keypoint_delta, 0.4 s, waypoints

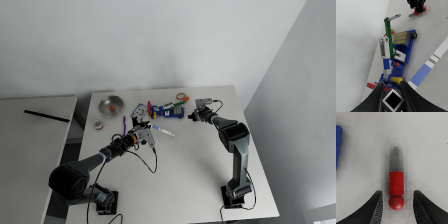R 180 996 645, -4 88 46, 100 0 9, 37. L -111 846 504, 48 44 76, 30 73 -61, 20. Camera 1029, 0 82 57, 100 1 0

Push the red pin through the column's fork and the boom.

R498515514494497503503498503 L500500500494485512506514488
